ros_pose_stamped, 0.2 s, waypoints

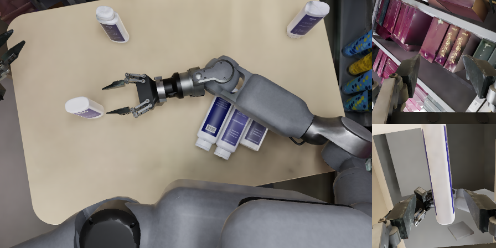R 251 325 128, -32 95 0, -95 -32 4, 61. L 349 519 258, 80 -60 -8, 52 75 -40, 52. Camera 146 117 1045, 7 0 -100, 11 -99 0
right_pose: {position: {x: 0.2508, y: 0.3252, z: 0.1279}, orientation: {x: -0.566, y: 0.423, z: 0.582, w: 0.403}}
right_gripper: {position: 0.0615}
left_pose: {position: {x: 0.3490, y: 0.5188, z: 0.2584}, orientation: {x: 0.083, y: 0.729, z: -0.344, w: 0.586}}
left_gripper: {position: 0.0516}

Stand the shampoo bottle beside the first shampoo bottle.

right_pose: {position: {x: 0.2489, y: 0.3335, z: 0.1197}, orientation: {x: -0.586, y: 0.406, z: 0.574, w: 0.404}}
right_gripper: {position: 0.0602}
left_pose: {position: {x: 0.3491, y: 0.5190, z: 0.2583}, orientation: {x: 0.084, y: 0.729, z: -0.343, w: 0.586}}
left_gripper: {position: 0.0524}
